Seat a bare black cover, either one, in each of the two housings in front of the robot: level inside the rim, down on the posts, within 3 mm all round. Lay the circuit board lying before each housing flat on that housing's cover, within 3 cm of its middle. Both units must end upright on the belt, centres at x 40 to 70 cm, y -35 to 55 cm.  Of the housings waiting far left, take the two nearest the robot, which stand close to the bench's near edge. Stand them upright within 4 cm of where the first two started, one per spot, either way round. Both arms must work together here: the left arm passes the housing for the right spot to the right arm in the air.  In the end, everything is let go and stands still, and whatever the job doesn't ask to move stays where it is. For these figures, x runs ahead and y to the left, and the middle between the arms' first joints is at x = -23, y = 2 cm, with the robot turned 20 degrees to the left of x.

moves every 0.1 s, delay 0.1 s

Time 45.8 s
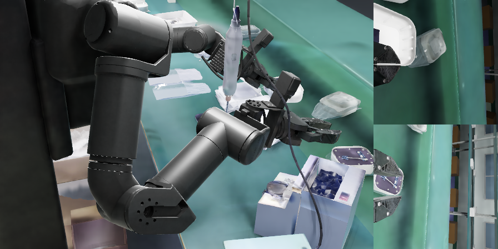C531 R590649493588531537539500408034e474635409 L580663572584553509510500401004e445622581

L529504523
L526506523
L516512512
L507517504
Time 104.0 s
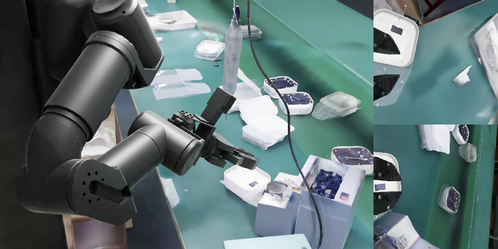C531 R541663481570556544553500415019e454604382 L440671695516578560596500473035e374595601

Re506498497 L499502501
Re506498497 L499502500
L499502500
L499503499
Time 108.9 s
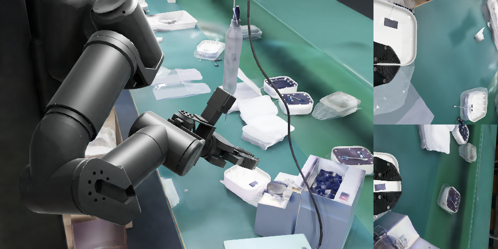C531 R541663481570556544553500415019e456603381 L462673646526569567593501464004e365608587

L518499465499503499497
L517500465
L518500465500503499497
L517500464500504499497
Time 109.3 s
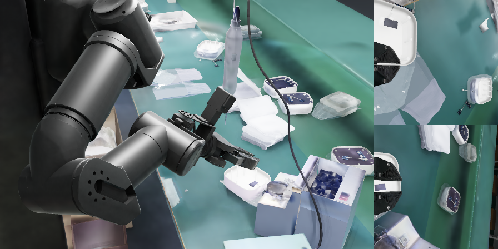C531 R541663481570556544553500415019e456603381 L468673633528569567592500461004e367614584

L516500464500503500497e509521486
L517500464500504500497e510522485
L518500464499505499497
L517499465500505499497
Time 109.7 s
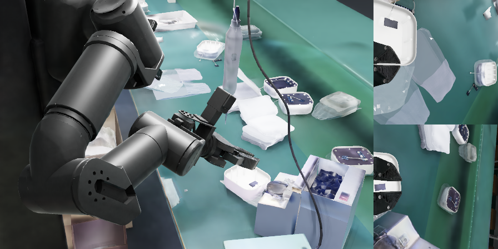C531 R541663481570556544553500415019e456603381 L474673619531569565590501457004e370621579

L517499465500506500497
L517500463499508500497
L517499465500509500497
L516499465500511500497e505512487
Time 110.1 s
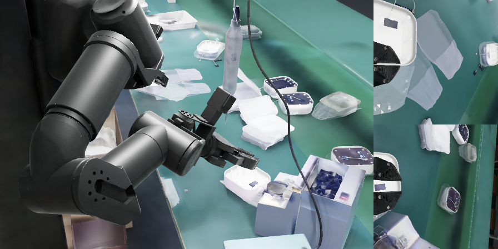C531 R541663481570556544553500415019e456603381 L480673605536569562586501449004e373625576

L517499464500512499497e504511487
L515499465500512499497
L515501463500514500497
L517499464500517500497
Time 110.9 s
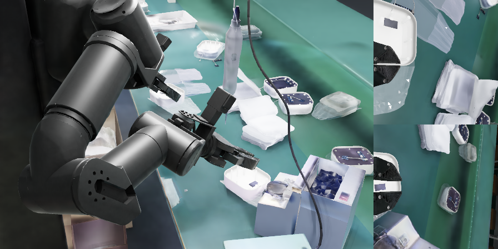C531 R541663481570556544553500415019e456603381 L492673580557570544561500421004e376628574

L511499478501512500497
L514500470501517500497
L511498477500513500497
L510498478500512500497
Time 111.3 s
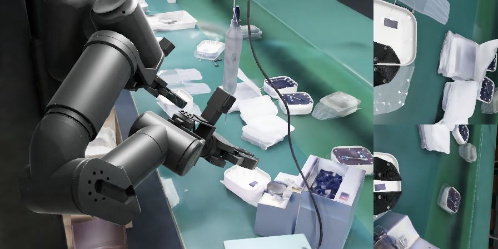C531 R541663481570556544553500415019e456603381 L497673569564570532545500410004e378628576

L514499470500516499497
L511499477501512499497
L510499478501512500497
L513499470500517500497
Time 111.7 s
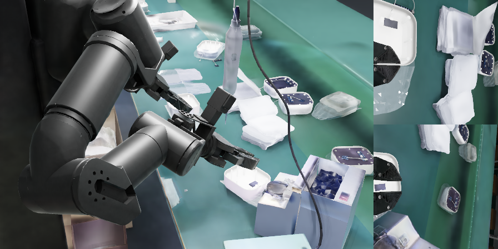C531 R541663481570556544553500415019e456603381 L501673560569569520528500404004e382629579

L511499478500513500497
L512499479501512500497
L514499470501516500497
L511498477500512499497
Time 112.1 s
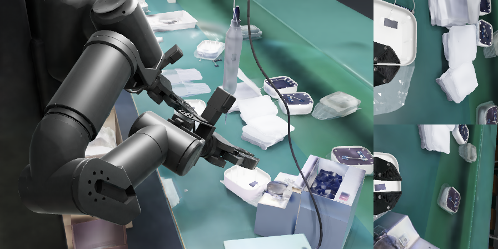C531 R541663481570556544553500415019e456603381 L506673549571570505507500400004e388629581

L512499478500512499497
L513501471501516500497
L511499478501512500497
L512498478501512499497
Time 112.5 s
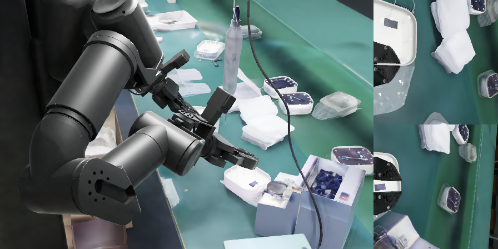C531 R541663481570556544553500415019e456603381 L510673539571569492488500401004e396630583

L513500470500516500497
L510499477500512500497
L512498479501512499497
L513500471501517500497e529501500
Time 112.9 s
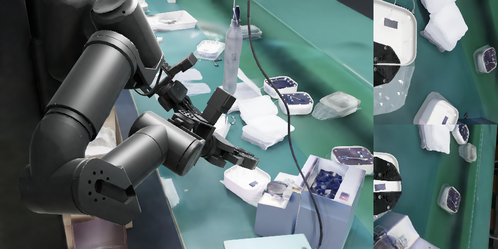C531 R541663481570556544553500415019e456603381 L515672529569569479471500404004e405630585

L511499477501513500497e524501499
L511499478501512500497
L511501474500514500497
L511499477500512499497
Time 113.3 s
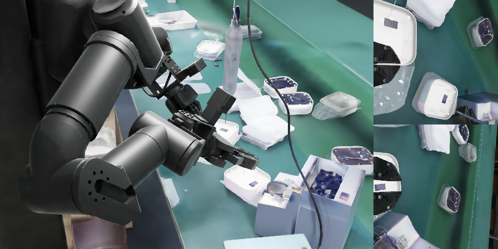C531 R541663481570556544553500415019e456603381 L519673519563569465452500412004e414630585

L509503484501509499497
L507507485501508500497
L506507486501507500497
L505505489500506500497
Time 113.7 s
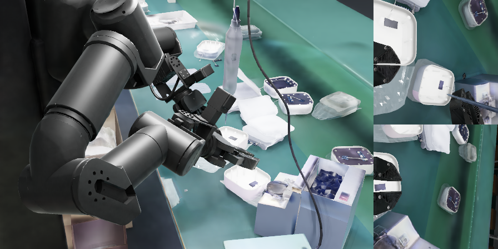C531 R541663481570556544553500415019e456603381 L522674512558569458441500419004e422628586

L504504491500505500497
L504504494501504500497
L502505496
L502506499
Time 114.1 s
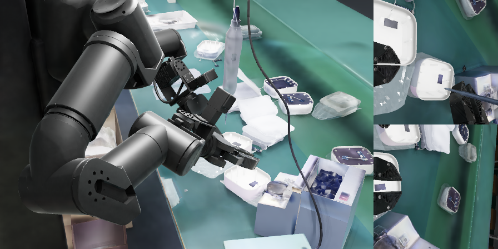C531 R541663481570556544553500415019e456603381 L524676509556569454436500423004e425627586

L500508499
L500507499
L499505499
L499503500
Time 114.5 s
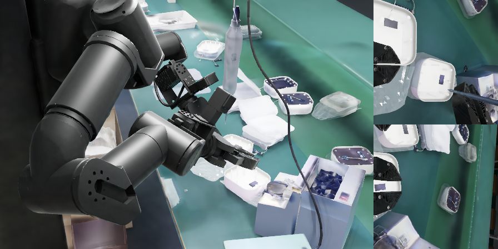C531 R541663481570556544553500415019e456603381 L524678508556569454436501423004e425627586

hold
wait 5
L500500500500500500516
L500500500500500500516
L500500500500500500514
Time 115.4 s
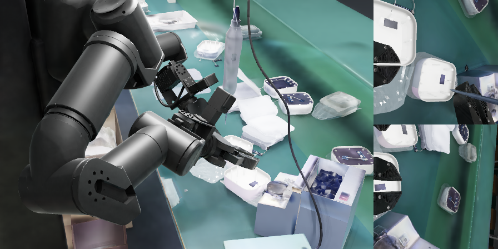C531 R541663481570556544553500415019e456603381 L524678508555569454436501423010e425627586

L500500500500500500506
L500494500
L500489500
L500480502
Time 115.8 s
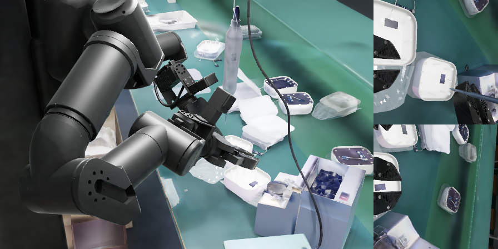C531 R541663481570556544553500415019e456603381 L523678508555570454436500423019e425627586

L501474504
L500473511500500499540
L498475517500500499540
L495480523500500499540
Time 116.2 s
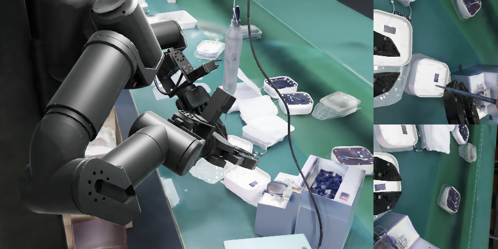C531 R541663481570556544553500415019e456603381 L522669511555570454436500424037e425625588

L494481523500500499540
L497488514500500499540
L501494505501500499540
L501498500500500500526
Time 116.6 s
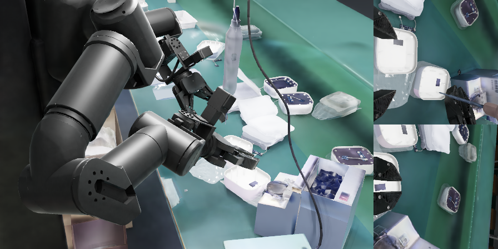C531 R541663481570556544553500415019e456603381 L520664518555569454436500424089e422622593

L501498500500500500514
hold
hold
hold
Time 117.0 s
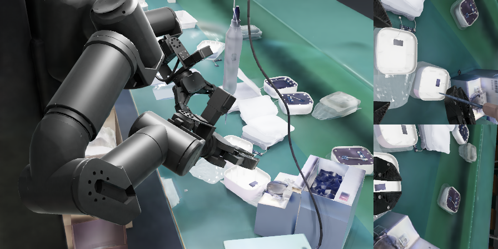C531 R541663481570556544553500415019e456603381 L520664518555569454436500424109e422622593

hold
hold
hold
hold
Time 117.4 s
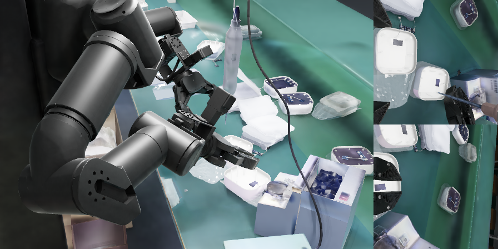C531 R541663481570556544553500415019e456603381 L520663518555569454436500424109e422622593

hold
hold
hold
hold
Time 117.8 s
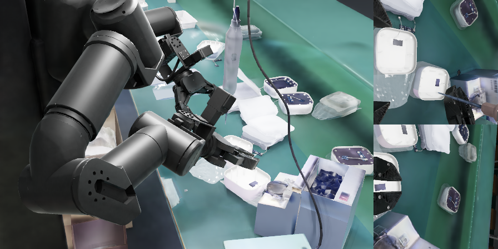C531 R541663481570556544553500415019e456603381 L520663518555569454436500424109e422622593

hold
hold
hold
hold
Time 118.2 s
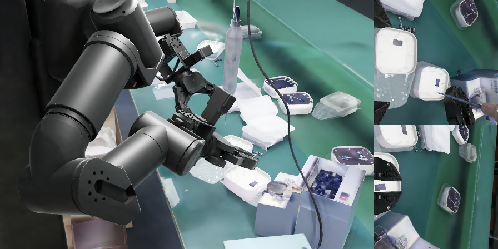C531 R541663481570556544553500415019e456603381 L520663518555569454436500424109e422622593

done
